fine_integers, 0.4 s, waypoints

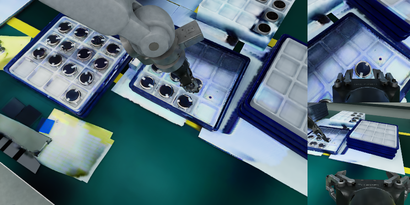R 297 -350 165, 78 19 -60, 26 -97 3, 102. L 571 -22 29, 34 -31 -88, -67 -74 0, 52. Camera 198 -114 650, 37 23 -90, 54 -84 0
29691,-34961,16525,-26984,-3735,-13635,10180,57090,-2161,2930,26983,-10371,6665,5249

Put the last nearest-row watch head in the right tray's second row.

29691,-34961,16525,-26984,-3735,-13635,10180,56208,-1000,7024,25375,-11329,8115,5192
